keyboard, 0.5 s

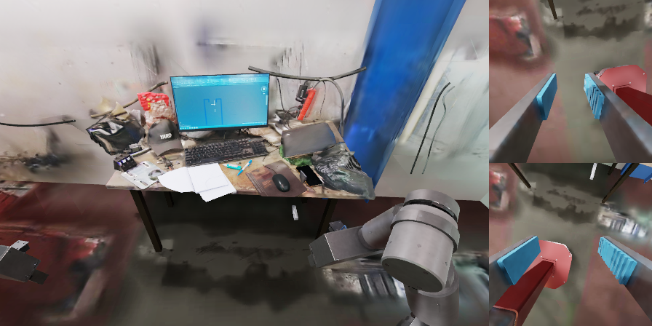R 194 492 284, -8 94 34, 97 0 23, 74. L -507 560 270, 3 98 21, 99 0 -15, 35. Base. Head 0 39. Camera 751, 0 62 79, 100 0 0

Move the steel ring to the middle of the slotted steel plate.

L> x1 B 25 -2 -0.3
